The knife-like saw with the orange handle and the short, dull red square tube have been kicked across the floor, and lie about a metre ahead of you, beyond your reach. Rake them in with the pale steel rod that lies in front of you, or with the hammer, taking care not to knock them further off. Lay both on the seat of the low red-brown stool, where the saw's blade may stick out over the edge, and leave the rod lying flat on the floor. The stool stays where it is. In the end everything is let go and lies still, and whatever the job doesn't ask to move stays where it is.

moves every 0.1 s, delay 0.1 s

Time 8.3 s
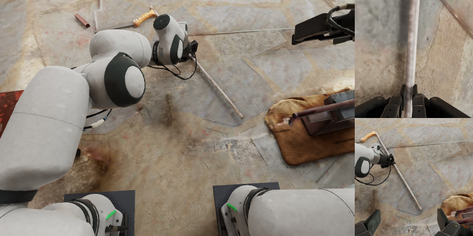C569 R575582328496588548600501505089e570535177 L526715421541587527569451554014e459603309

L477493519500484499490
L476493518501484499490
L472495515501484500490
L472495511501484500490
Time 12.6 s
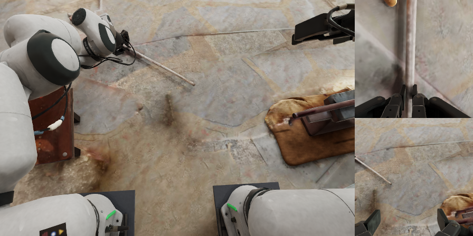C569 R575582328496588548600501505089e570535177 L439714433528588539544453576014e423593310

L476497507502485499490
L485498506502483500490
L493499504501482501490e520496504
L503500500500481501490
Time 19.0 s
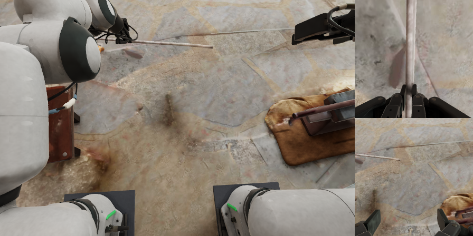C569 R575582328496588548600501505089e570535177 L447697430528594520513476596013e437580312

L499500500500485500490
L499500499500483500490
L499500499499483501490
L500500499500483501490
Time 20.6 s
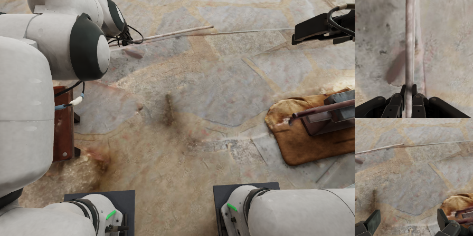C569 R575582328496588548600501505089e570535177 L449698429521594526488476596013e443575311

L513499490500521500490
L514503488500520502490
L516507487499520503490
L518515486498518505490
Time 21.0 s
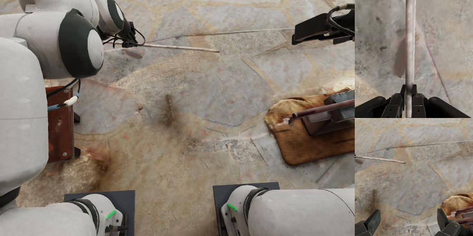C569 R575582328496588548600501505089e570535177 L455698424527595518519477595013e441575311

L516520488498516506490
L512524491499510508490
L510525491499507509490
L506523494499503509490
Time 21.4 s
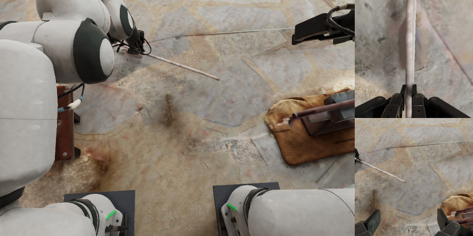C569 R575582328496588548600501505089e570535177 L462707419522597509541482590013e445580312

L504521497499501509490
L499515501499499507490
L497510502499500505490
L497503502
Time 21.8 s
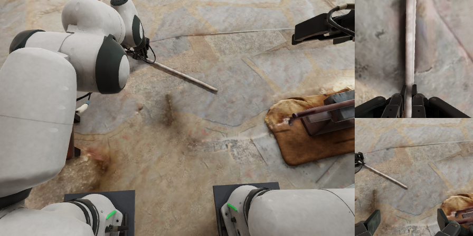C569 R575582328496588548600501505089e570535177 L465715417513599507544488589013e451586312

L496501501
L498500500
hold
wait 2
L498502500500500501527
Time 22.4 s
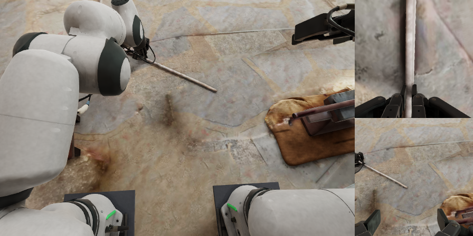C569 R575582328496588548600501505089e570535177 L464716417512599507544489589013e451587312

L499503500500500501527
L499502500500500500527
L500504497500500500518
L494493496500500500508
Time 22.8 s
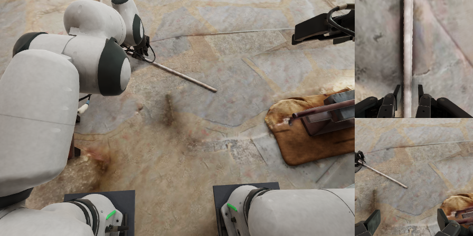C569 R575582328496588548600501505089e570535177 L464715418511599508544488589036e451586312

L489482495
L468472491498507500500
L452472488498514501500
L443479487498524502510
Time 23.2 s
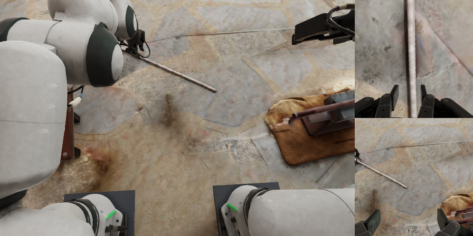C569 R575582328496588548600501505089e570535177 L455704417511599507550489586040e448577311

L448484487498532503510
L454491489498533503519
L455494490498533503512
L455497490499533503516
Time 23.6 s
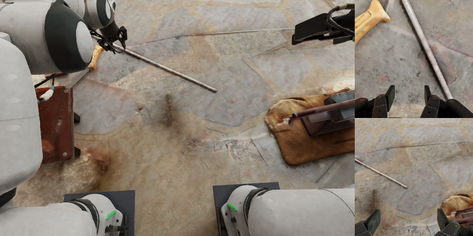C569 R575582328496588548600501505089e570535177 L432696413507600501584494554056e436569310

L455498491500533503507
L452501491500533503506
L448504489500533502500
L451512490501525501500
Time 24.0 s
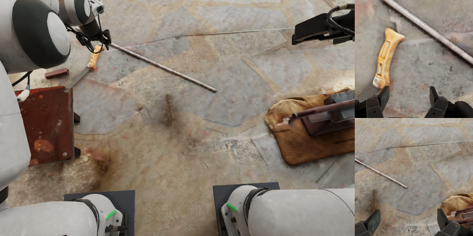C569 R575582328496588548600501505089e570535177 L411693410501600499600499505068e427568309

L457518491501518500500
L476526495500509500500
L491527498
L501517501
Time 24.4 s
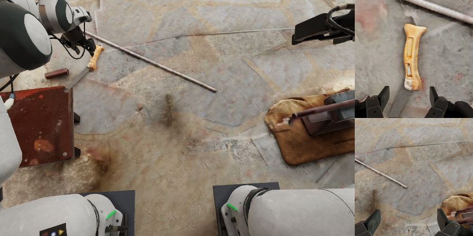C569 R575582328496588548600501505089e570535177 L395699407500600499599500484068e418571308

L501507499
L500502499
L500504497
L501507497
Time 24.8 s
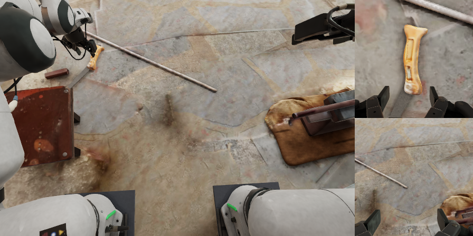C569 R575582328496588548600501505089e570535177 L395701408500600499599500484068e418574308

L501506497
L501506497
L501506497
L501506498
L501505498
L500504499
L500503499
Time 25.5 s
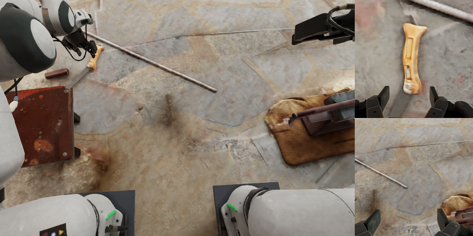C569 R575582328496588548600501505089e570535177 L395702408500600499599500484068e418574308

L500503499
L500503499
L500503499
L500503499
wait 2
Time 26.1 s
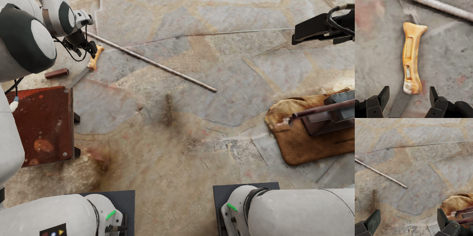C569 R575582328496588548600501505089e570535177 L395702407500600499599500484068e418575308

hold
L502509507
L502518513501501500500
L502529513
L501532509
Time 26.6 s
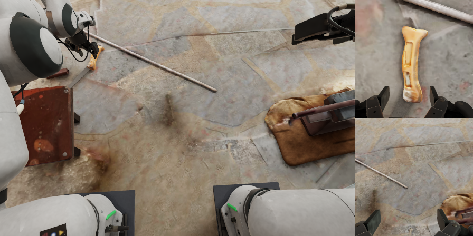C569 R575582328496588548600501505089e570535177 L395708410500600500599500483068e419581309

L500523505
L501515503
L501505501499501500460
L501500500499501500460
